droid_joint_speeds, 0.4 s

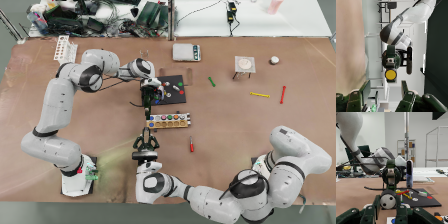R joints 139 72 -55 -88 -37 113 125, 150 145 170, 100 3 0, 3 -100 0, 29. L joints -17 55 -21 -88 -32 65 55, 244 144 165, -100 -3 1, 1 0 100, 55. Camera -300 28 1286, 45 0 -89, 0 -100 0

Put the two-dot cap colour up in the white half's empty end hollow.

[0.00, 0.00, 0.00, 0.00, 0.00, 0.00, 0.00, 1.00, -0.01, -0.11, -0.03, -0.23, -0.04, 0.12, 0.05, 0.36]
